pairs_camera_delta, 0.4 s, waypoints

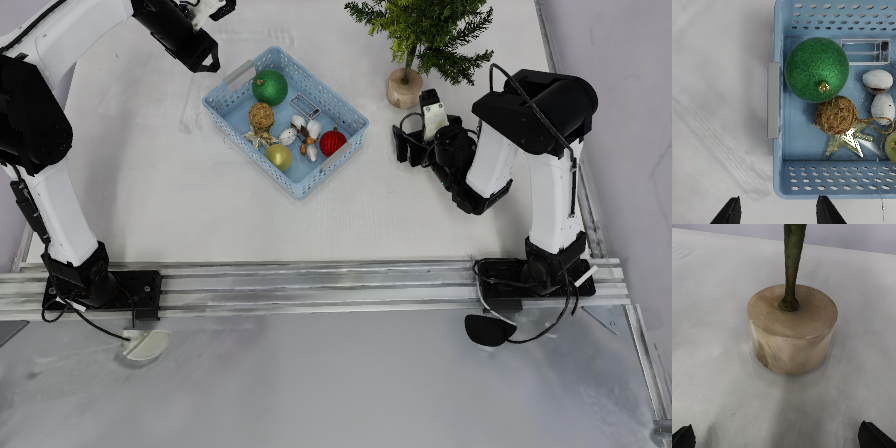R 173 -212 1000, -28 -69 67, 95 -30 10, 92. L -244 -310 883, 25 14 96, 71 65 -28, 44. Camera 876, 0 -38 -93

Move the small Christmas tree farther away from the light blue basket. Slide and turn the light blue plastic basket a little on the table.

R: position x=-17 y=-77 z=+38 rotation rx=+9.0 ry=+2.1 rz=+12.4 | L: position x=+1 y=+31 z=+92 rotation rx=-10.4 ry=-4.5 rz=+2.2 grip=-1
